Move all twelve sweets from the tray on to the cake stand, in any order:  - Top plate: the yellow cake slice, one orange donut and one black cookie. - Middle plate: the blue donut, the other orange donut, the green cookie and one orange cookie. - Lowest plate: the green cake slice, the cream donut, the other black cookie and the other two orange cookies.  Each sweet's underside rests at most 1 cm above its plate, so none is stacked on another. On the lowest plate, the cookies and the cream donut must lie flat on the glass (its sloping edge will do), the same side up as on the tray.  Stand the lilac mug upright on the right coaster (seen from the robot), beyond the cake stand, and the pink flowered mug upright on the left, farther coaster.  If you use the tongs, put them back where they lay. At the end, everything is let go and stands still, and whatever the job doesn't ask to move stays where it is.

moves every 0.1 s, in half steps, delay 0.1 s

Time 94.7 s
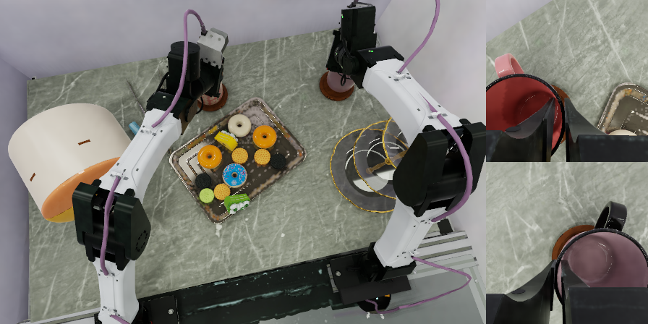C575 R561668371515568572598500480007 L481664356538551577589501455010

R500524498 L499496494
R500524498 L499496496
R500524498 L499496496
R500524498 L497496495
R500524498 L497496495
R500524498 L497496495
R500522498 L497496495
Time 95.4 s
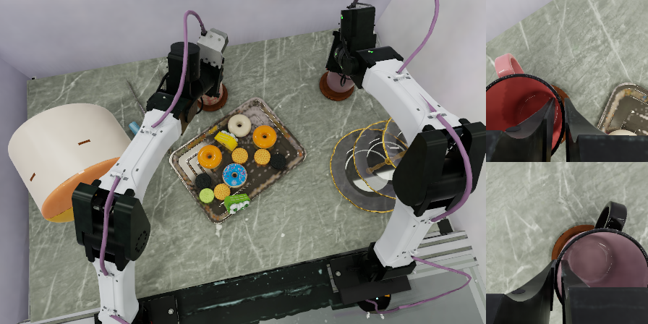C575 R561669371515568572598500480007 L481664356538551577589501455010

R500514498 L499496496
R500506498 L499496496
L499496496
L497496495
L497496495
L499496496
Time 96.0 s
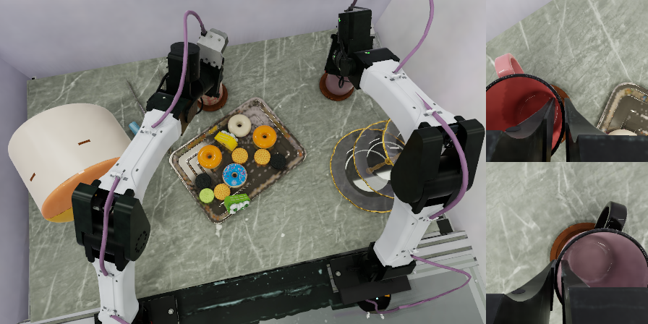C575 R561671371515570570598499480007 L481664356538551577589501455010

L498496498
R500496500 L498496498
R500496500 L498496498
R500496500 L498496498
R500494500 L498496498
R500494500502500500529 L498496498498500500524
R500496500502500500529 L498496498500500500524
R500496500500500500524 L498496498498500500522
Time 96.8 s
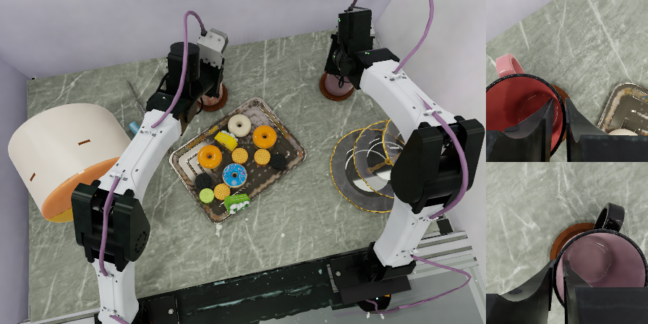C575 R561671371515569571598499480021 L481663356538550578589502455022

R502502492 L499512494
R502486488494500499500 L500508492489500502500
R502470488494500499500 L498494491487500502500
R495444483492498498500 L486460477481500502500
R490420480490496498500 L473436460476500506500
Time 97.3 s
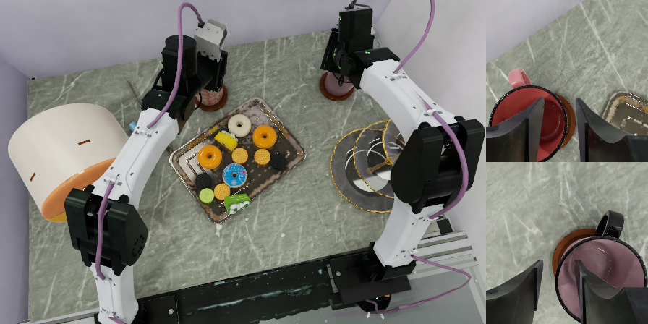C575 R561669372515568572598500481034 L481655357539545580589503455034

R476434465484492499500 L458450435468502506500
R463462450476488497500 L443474417464502507500
R456492434468484496500 L435506408458504508500
R455504438470486496500 L451544425458504506500
R449510439472484497500 L458566421454506505500
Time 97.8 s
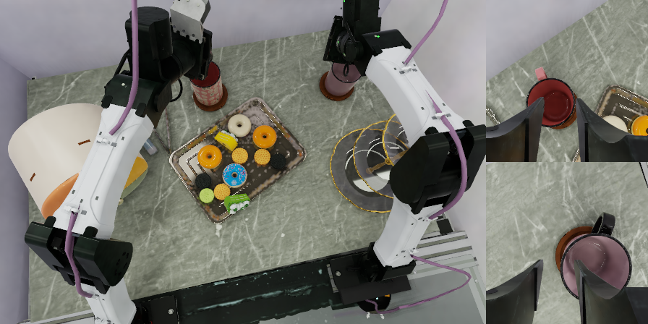C575 R559660371514570570599497483034 L473632350538546580589504456034

R449518439472482499500 L462578415452508505500
R446524434468482498500 L454572403450508505500
R454520444472484499500 L460556421459506502500
R452520446472484499500 L460536421465506501500
R450530441470482498500 L463532417465508499500
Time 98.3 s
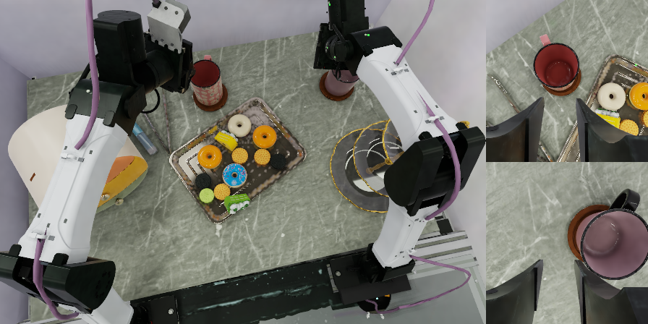C575 R552661365510576564599495490034 L466631340537555575589502454034

R448540435466482495500 L459538406464508499500
R455542440468484496500 L468546422464508499500
R453542438468482496500 L466540422466506497500
R453542436466482495500 L469538421466506497500
R452540434464482495500 L462538411466508495500
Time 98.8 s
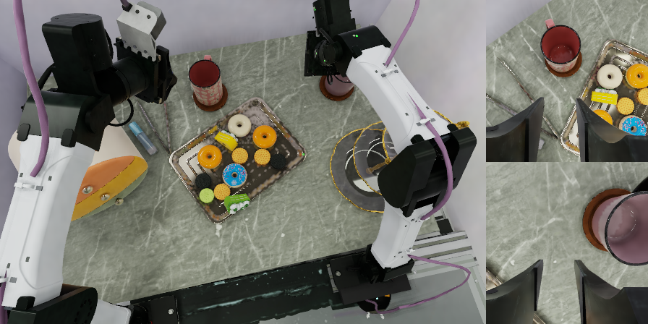C575 R545662359506581558600493500034 L458623328538557573588501453034

R457536441468484496500 L468540424468506496500
R455536436466484495500 L468534424471506494500
R457534430466482495500 L470534423471506494500
R453532428464482495500 L466538414469506494500
R460532433466484495500 L473542428469506494500
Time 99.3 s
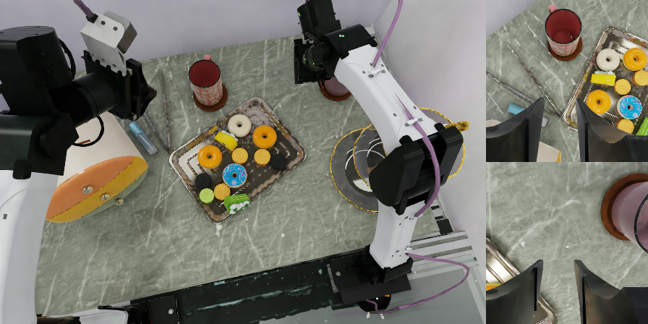C575 R538664354503586551599492508034 L449616317539557573588500453034

R458532433466484495500 L476536426471506492500
R459532429464484495500 L476536424473508491500
R456532424462482495500 L468538414471506490500
R462530432465484493500 L477540430471506490500
R464532426465484493500 L479534431475506491500
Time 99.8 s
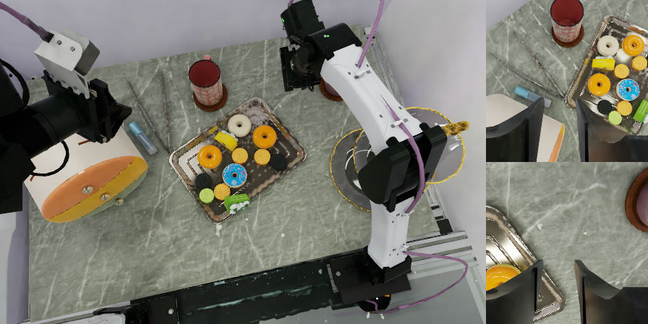C575 R530665348499590543598492517034 L441610305538555574589501453034

R466534424463484493500 L481538429476506489500
R463534417461482492500 L471540419474504489500
R469530427465484493500 L479540433474504489500
R468530422463484493500 L481534433476504487500
R469528419463484493500 L481538431478504486500
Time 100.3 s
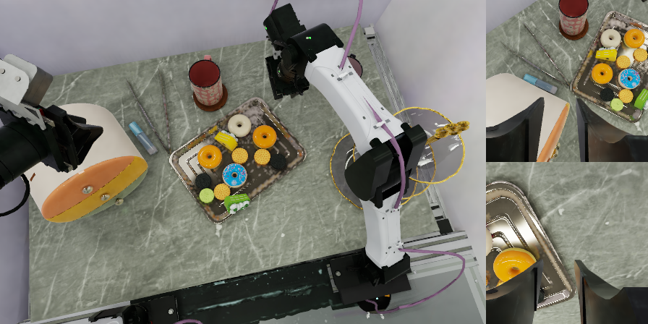C575 R524667343497594534596493526034 L434603293537551578589504455034

R464526415461482492500 L472542423476502485500
R471526419465484491500 L482542437476504485500
R472524415463482491500 L488536437481504484500
R475524411463482491500 L486538436481504482500
R473522411463482493500 L479542431481500482500
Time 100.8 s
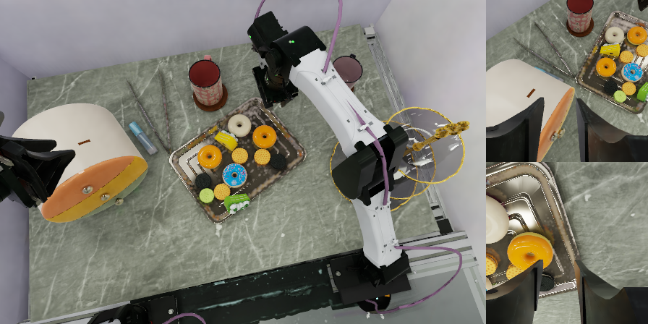C575 R517669336496597525593495535034 L427598281534546582591508459034

R478522416465484491500 L487538442481502482500
R485528422465488491500 L498540449481504480500
R491534431467490490500 L504546460480506480500
R498538436469492490500 L499552465478504477500
R499536441472492488500 L502550470478504477500
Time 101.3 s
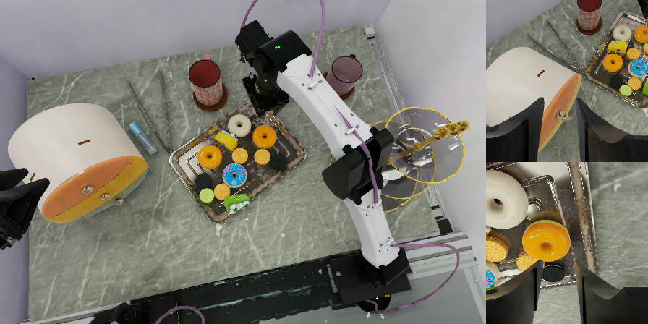C575 R512671330495599517591497542034 L422595270528541587592513464034

R499532443473494491500 L503548476478504477500
R499532443474494489500 L505548483478504475500
R501532443474494489500 L505550487476504475500
R503532444474494489500 L502552488477504473500
R503530444474494489500 L502550488477504473500
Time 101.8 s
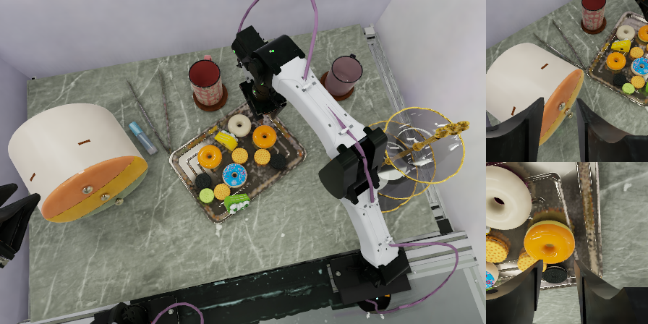C575 R511674329496599514590497544034 L420593265525538589593515467034

R503528444474494489500 L502550488477504473500
R504528446474496489500 L507550493477506473500
R504524448476496489500 L508550500475508473500
R506518450477496491500 L509552504475508473500
R505510452479496492500 L507554507473506472500
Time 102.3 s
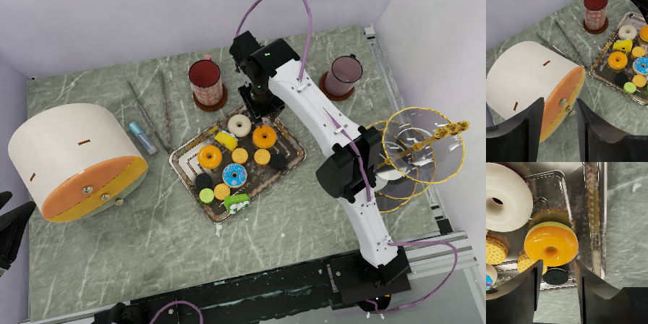C575 R511677328498599511589497545034 L420593262524537590593517468034

R505508454479496492500 L505552507475506473500
R505508454479498492500 L505552507475506473500
R505508454479498492500 L505552507475506471500
R505512452479498492500 L505552507473506470500
R505514452479498492500 L505552507473504470500
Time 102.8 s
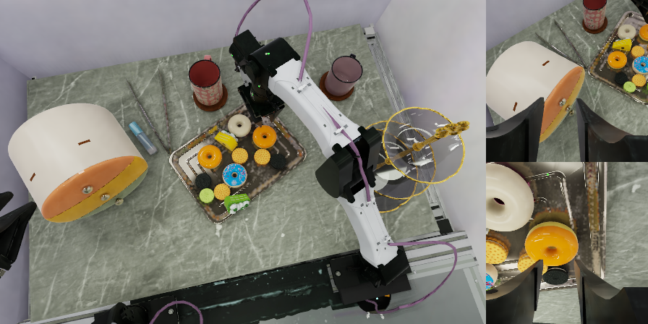C575 R510676328497599512589497546034 L420593262525537590593517467034

R505514452479498492500 L505552507475504473500
R505514452479498492500 L504550509475504473500
R506514450479498492500 L504550509475504473500
R505514452479498492500 L504550509475504473500
R507514453479498492500 L504550509475504473500
R510510459481498492500 L504550509475504473500
R512510462481500492500 L504550509475504473500
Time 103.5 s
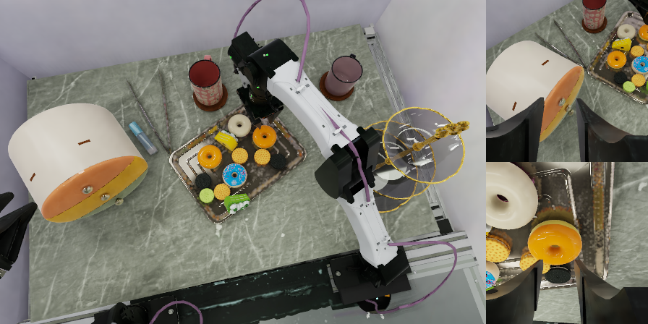C575 R510676327497599510589498546034 L420593262525537589593517467034

R512510462482500490500 L504550509475504473500
R512510462483500491500 L505546507477504473500
R511510465483500493500 L506538503480504478500
R509510465483500493500 L506526501485502483500
R509510463483500493500 L505516497490502488500
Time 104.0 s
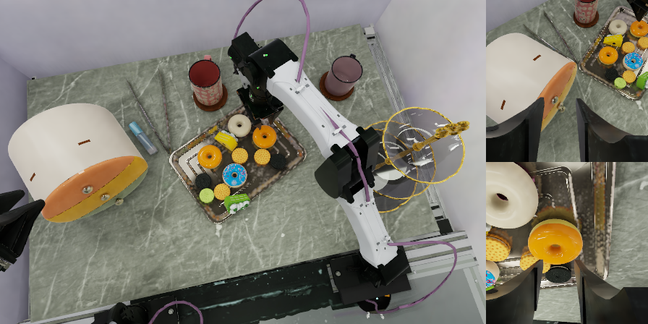C575 R510677326497600509589498546034 L420598264529542586593507465034

R511510465483500493500 L510506492495502493500
R511510465483500493500 L507506493495502493500
R511510463483500493500 L505504493495500493500
R511510465483500493500 L505504493495500493500
R511508465483500493500 L505504493495500493500
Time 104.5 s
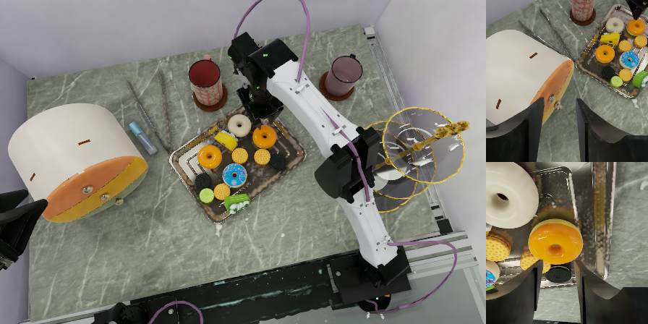C575 R510677326497600509589498546034 L420599264531543585593505464034

R511510463483500491500 L505504495497500495500
R511510465483500491500 L505504495497500495500
R511510465485500493500 L505504495497500495500
R509510465485500493500 L505504495497500495500
R509508465485500493500 L505504495497500495500
R508502467485500493500 L505504495497500495500
R508502469487500493500 L503504494497500495500
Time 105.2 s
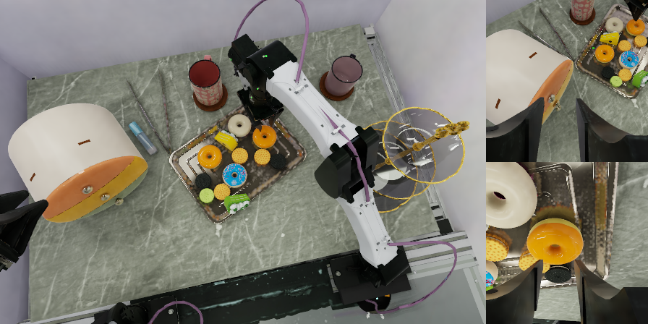C575 R510678326498600508589498546034 L420599263531543585593504464034

R508500469487500493500 L503504496497500495500
R508502471487500493500 L503504496
R508502469487498493500
R506502469487498493500
R506502469487500495500
R506502469487500495500
R506502469487500493500
R508502469487500493500
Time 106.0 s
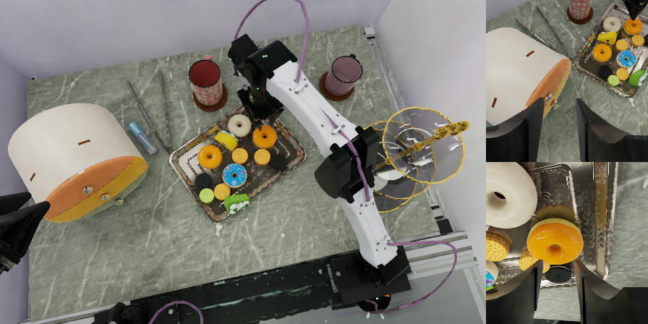C575 R510678326498600508589498546034 L421599263531543585593503464034

R508502469487500493500
R508502469487500493500
R506502469487500495500
R506502469485500495500
R506502469485498493500
R508502469487498493500
R508504469487500493500
R511506465485500493500
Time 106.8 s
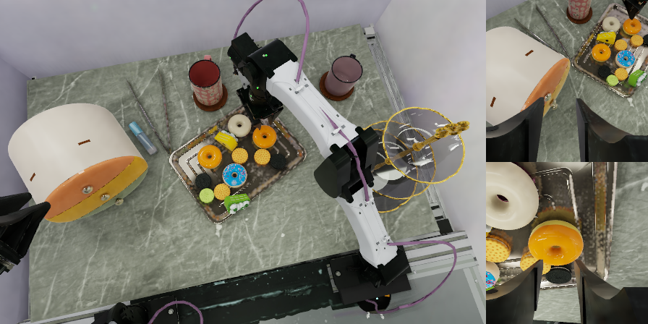C575 R510677326497600509589498546034 L421600263532543585593502464034

R511504463485500493500
R511504465485500493500
R511502465485500493500
R508500467487500493500
R508500467487500493500
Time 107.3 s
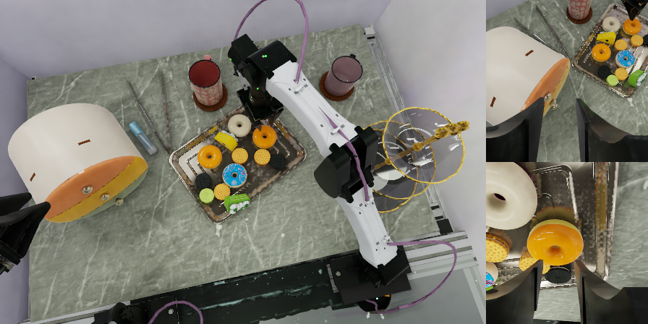C575 R510678326498600508588498547034 L421600263532543585593502464034

R508500467487500493500
R508500467487500493500
R508500467487500493500
R508500469487500495500
R507500473489500496500
R509500473489500496500
R509500473489500494500
R509500473489500494500
R509498475489500496500
R507498475489500496500
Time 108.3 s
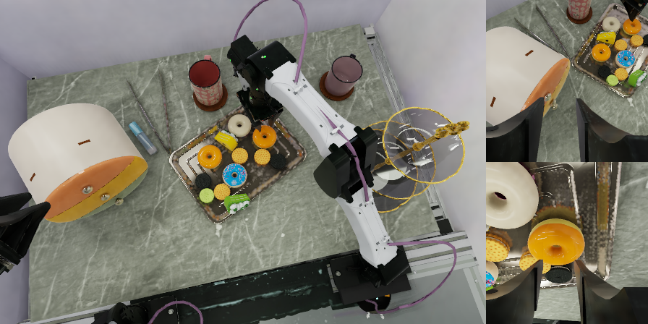C575 R510678325498600507588498547034 L421600263532543585593502464034

R507498475489500496500
R507498477491500496500
R507498477491500496500
R506498479491500496500
R509498477491500496500
R507498477491500496500
R506498479491500496500
R509498477491500496500
R507498477491500496500
R506498479491500496500
R509498477491500496500
R507498477491500496500
R507498477491500496500
R509498477491500496500
R509498477491500496500
R509498477491500494500
R509496477491500494500
R507496477491500496500
R507496477491500496500
R506496479491500496500
R506496479491500496500
R506496479491500496500
R506496481493500497500
R504496480493500497500
R504496480493500497500
R506496481493500497500
R506496481493500497500
R506496481491500496500
R506496479491500496500
R506496481491500496500
R506500479491500496500
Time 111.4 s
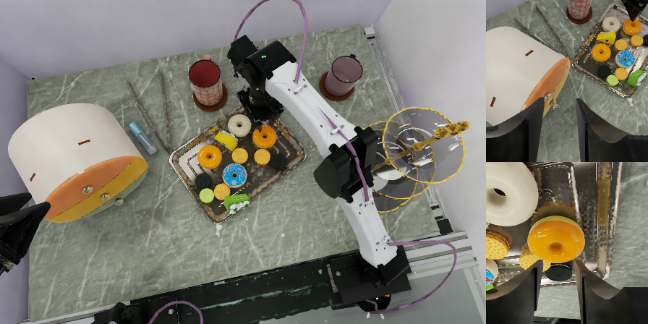C575 R510678325498600507588498547034 L421600263532543585593502464034

R506500481491500496500
R506502481491500496500
R506502481491500496500
R506500481491500496540
R506500481491500496540
R504520480491500496540
R504536480491500496514
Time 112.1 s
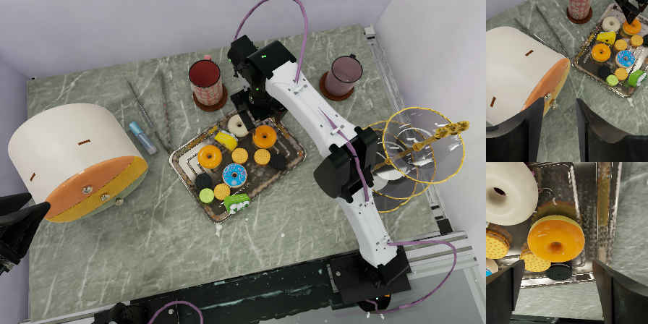C575 R510678325499600506588498547074 L421600263532543585593502464034

R504540480491500496509
R501536482493500497500
R496520491
R496518491
R498516487
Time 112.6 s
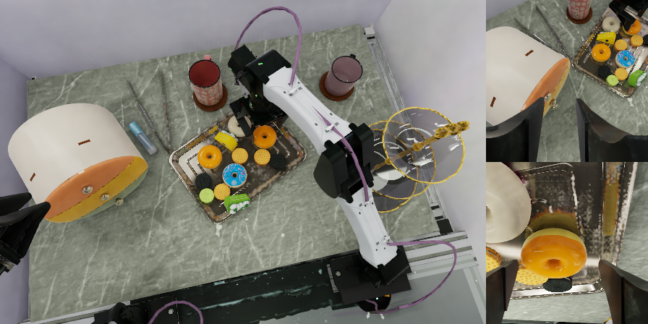C575 R511685324501600503588498547085 L421600263532543585593502464034

R499516485
R501514484
R499510485
R499508484
R499500485
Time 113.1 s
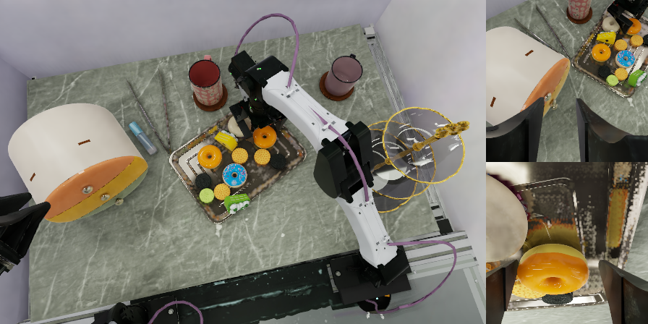C575 R511690324501600503588498547085 L421600263532543585593502464034

R501498484
R501492484
R501492482
R503492482
R503492482
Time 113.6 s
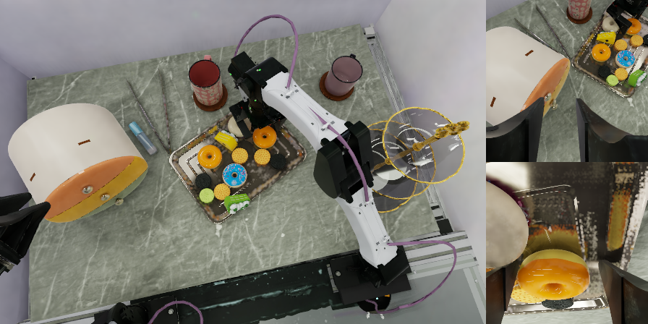C575 R511691324500600504588498547085 L421600263532543585593502464034

R503492482
R504492480
R504490480
R503490482
R503488484
R501488484
R501490486
R501488486
R501488486
R503488486
R503488486
R503488486
R503490486
R503488486
R503488486
R503488486
R503488486
R501488486
R501490486
R503490486
R503490486
R503490486
R503488484
R503488484
R503488484
R503490486
R503490486
R503488486
R503488486
R503488486
R503490486
R503490486
R503488486
R503488486
R503488484
R503488486
R503488486
R503488486
R503490486
R503490486
R503490486
R503488486
R503488484
R503488486
R503488486
R503488486
R503490486
R503488486
R503488486
R503488486
R503488486
R503488486
R503488486
R503490486
R503490486
R503488486
R503488484
R503490484496500499494
R503490486496500499494
R503490486496500499488
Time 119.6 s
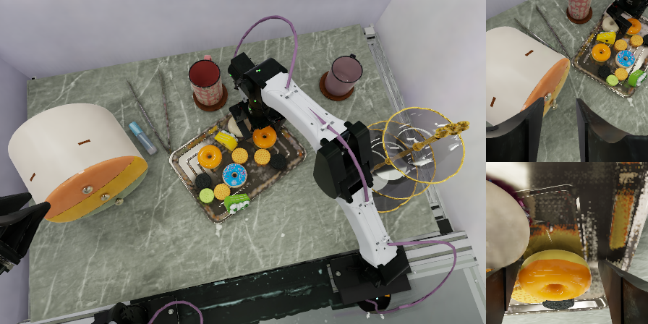C575 R510691323500600503588499547082 L421600263532543585593502464034

R505488487496500497488
R505488487496500497488
R507488487496500497488
R504488489496500497488
R504488489496500497494
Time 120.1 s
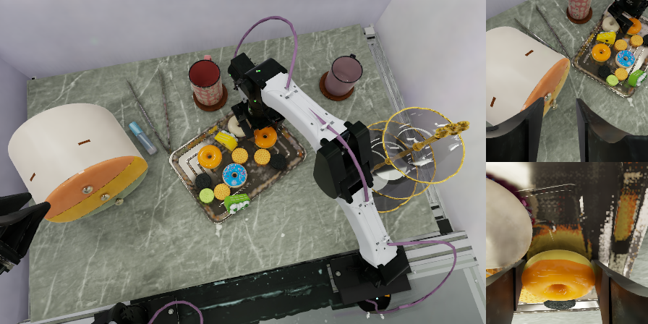C575 R510691323499600503588499547068 L421600263532543585593502464034

R504488489498500498494
R504488489498500500494
R504488489498500500504
R507488487
R504488489
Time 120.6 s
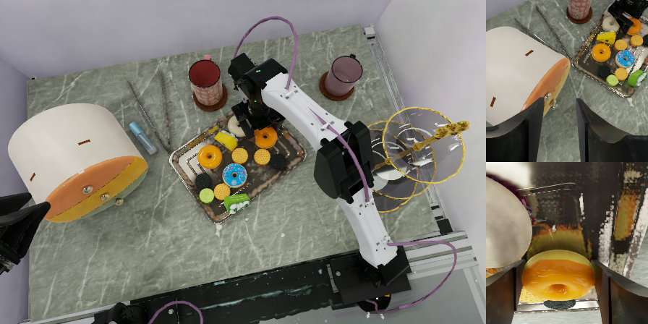C575 R510691323499600503588499547068 L421600263532543585593502464034

R504488489
R504488489
R504488489
R504488489
R504464491
R504440491
R511402494500498498500
R519376496
R551392492498490489500
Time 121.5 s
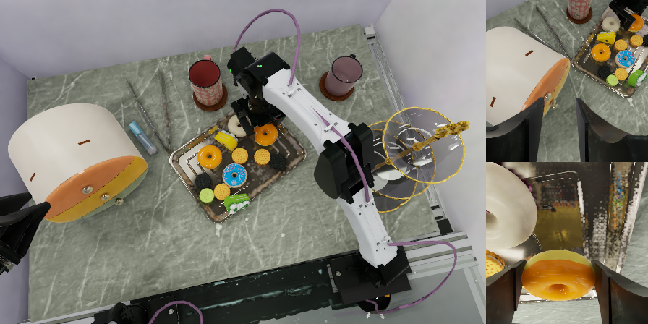C575 R510684324498600505588499547068 L421600263532543585593502464034

R584418486494484480500
R601450483489482471500
R614450490493480472500
R616438498499478473500
R610430499501476476500
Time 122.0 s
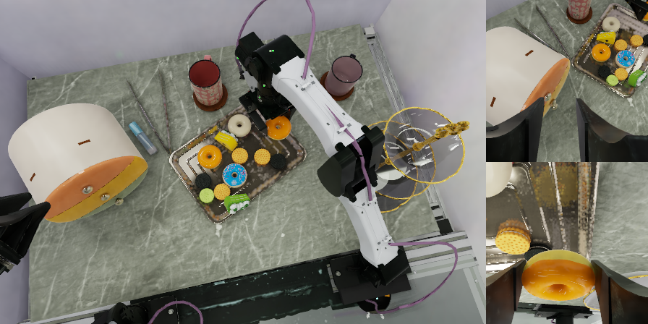C575 R520674323506600502583494555068 L421600263532543585593502464034

R605422504504474478500
R606428502504472478500
R604436498502474478500
R606436498500474478500
R606434502502472478500
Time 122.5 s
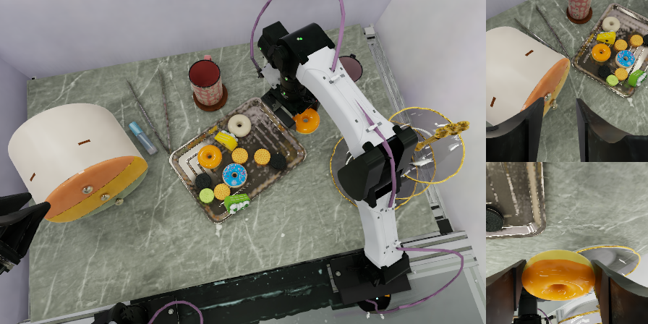C575 R536664324515599506573485566068 L421600263532543585593502464034

R604436500503474476500
R615428494501470472500
R623416496502468470500
R623420485500470469500
R621428477496474469500
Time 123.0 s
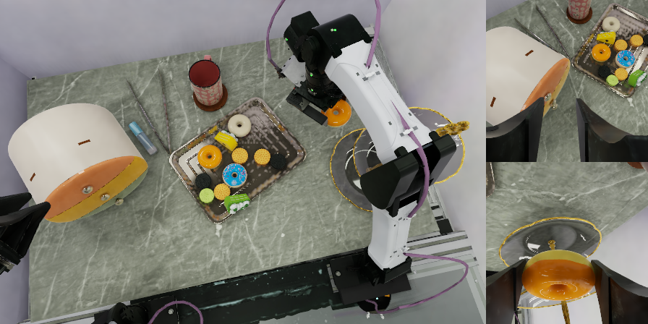C575 R553654325524596510560477577068 L421600263532543585593502464034

R608442468494478470500
R596474460490482476500
R585500453489488482500
R574514453492492486500
R559510471498496491500
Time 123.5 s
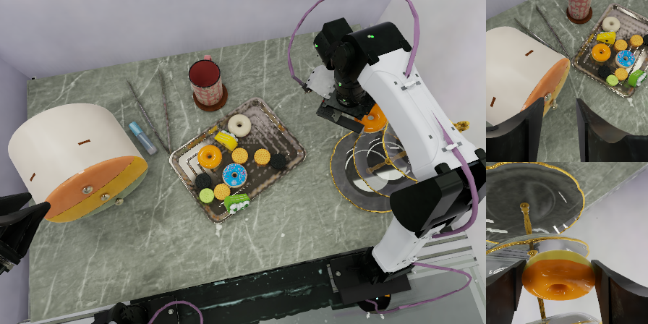C575 R569650316534594507548476584068 L421600263532543585593502464034

R543512486503498494500
R532514494505498495500
R528516493505500495500
R525514495505500495500
R525506497505500495500
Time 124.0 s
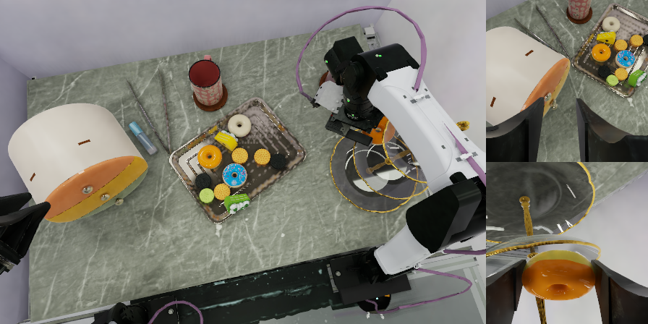C575 R575655312535593506546477586068 L421600263532543585593502464034

R525502497505500495500
R523502496503500494500
R524506494503502494500
R522508494
R519504498
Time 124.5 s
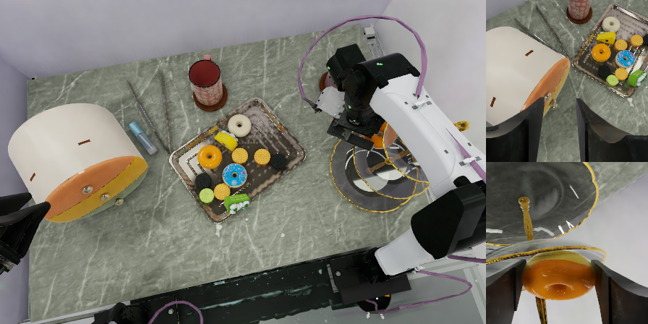C575 R576657310536593507546476586068 L421600263532543585593502464034

R514498503
R511496504
R511494504
R511494504
R511494504
R511494504
R511494504
R512494502
R510496502
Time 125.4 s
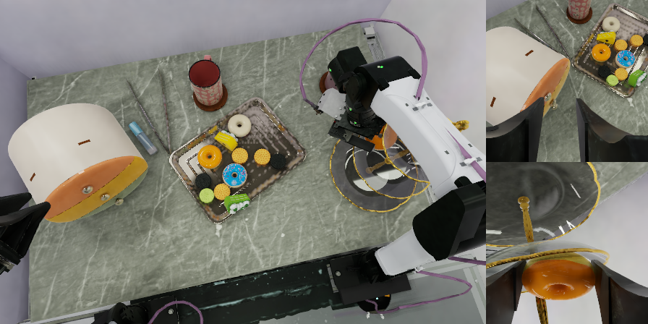C575 R577659310537593507546476585068 L421600263532543585593502464034

R506496499
R505496497
R505496497
R505496495
R505496495
R505496495
R505496495
R505496495
R505498495
R503498496
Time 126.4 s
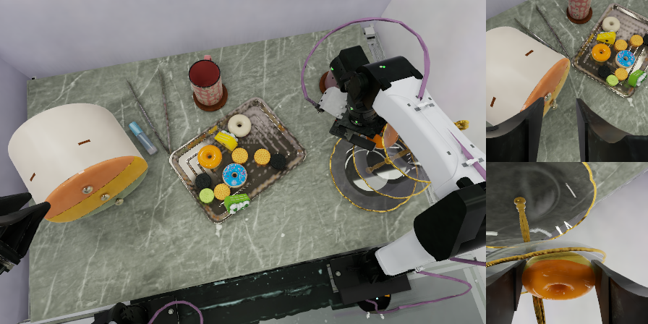C575 R578658311537593509546474585068 L421600263532543585593502464034

hold
hold
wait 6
R500498498498500500514
R500498498498500500514
R500498498498500500512
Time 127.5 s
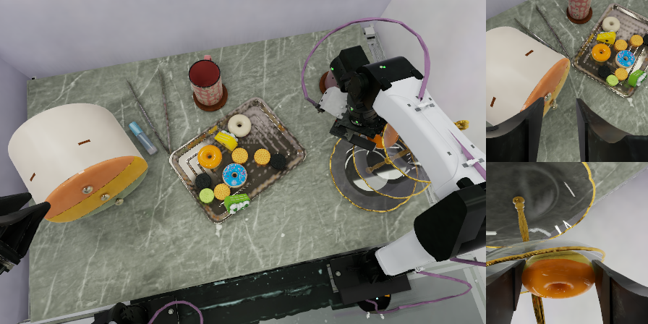C575 R578658311537592509546473585069 L421600263532543585593502464034

hold
R490478508
R482456517
R459434541502500502500
R440430558502500502500
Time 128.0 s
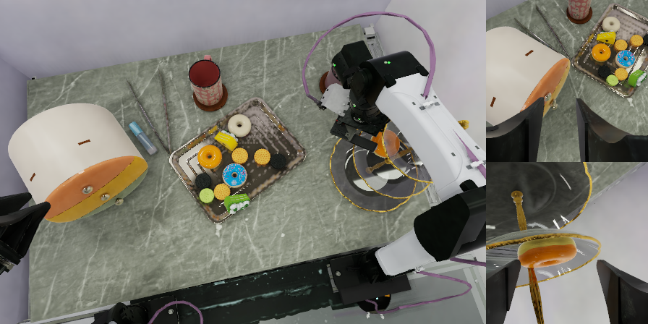C575 R578653312537592510546472584081 L421600263532543585593502464034

R421462550496492501500
R410492533491486502500
R420510513487484502500
R418520504484474501500
R413530497481466502500
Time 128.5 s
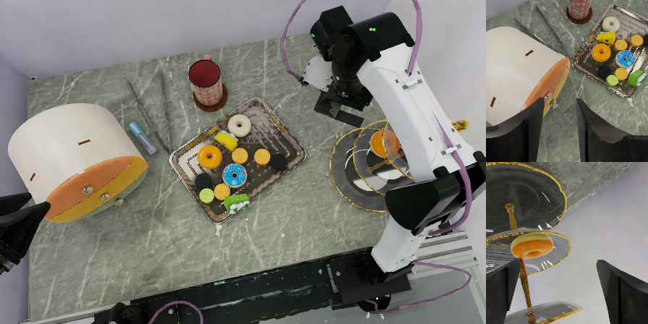C575 R565644323535592517540469587081 L421600263532543585593502464034

R407538488477456502500
R401544485475450503500
R401546483475448503500
R406550482475448503500
R406554480475448503500
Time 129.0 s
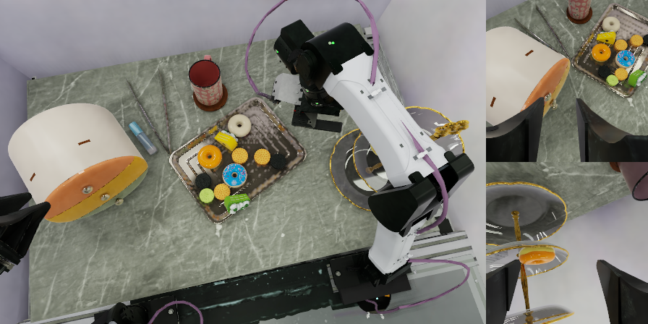C575 R550645320531593518515477596081 L421600263532543585593502464034

R405558477475446503500
R401560475477446504500
R401560473477446504500
R400560470478444506500
R402560469478444506500
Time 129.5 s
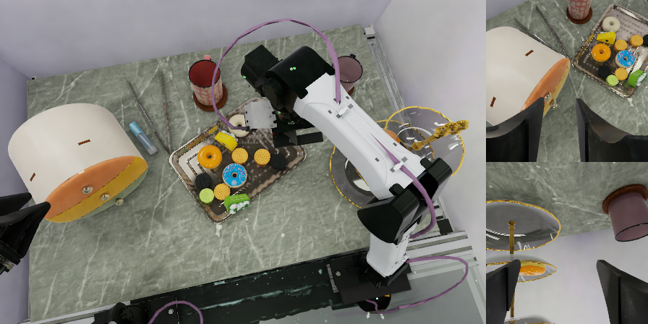C575 R536650315525595518484486598081 L421600263532543585593502464034

R403562467478444506500
R403558465478444506500
R403558463478444506500
R404562459478444506500
R407566453479444504500
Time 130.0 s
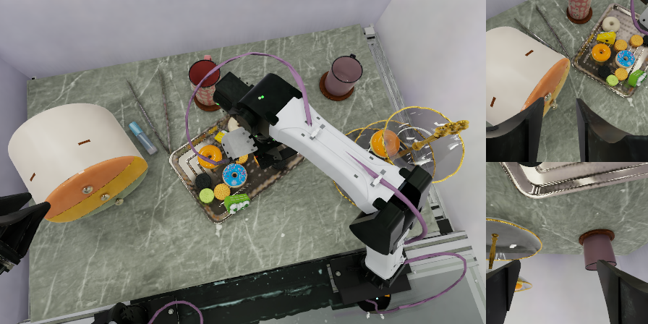C575 R521655310518597517453493588081 L421600263532543585593502464034

R410568452479444504500
R410564450479444504500
R410562450478444506500
R413558446480444506500
R413560442480442506500
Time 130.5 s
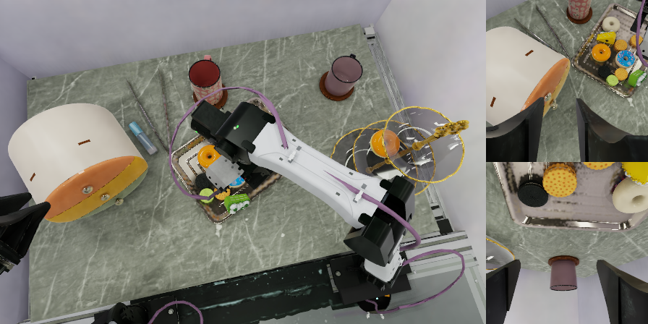C575 R508660302511598515427498568081 L421600263532543585593502464034

R416560439481444504500
R422556442482448507500
R434550452485458505500
R449558459487466504500
R458558467487474504500
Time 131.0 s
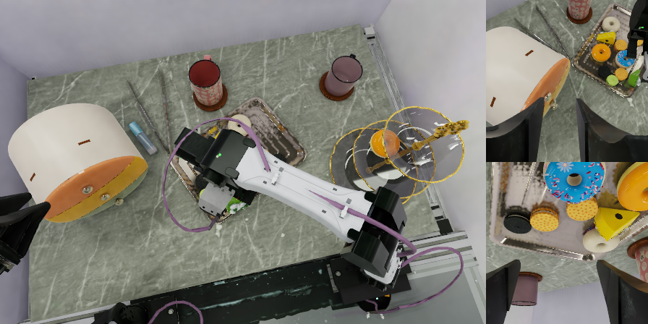C575 R497665294505599512410499544081 L421600263532543585593502464034

R465562469487480504500
R467554471489482504500
R467550473489484504500
R469546473491486504500
R470544474491488504500
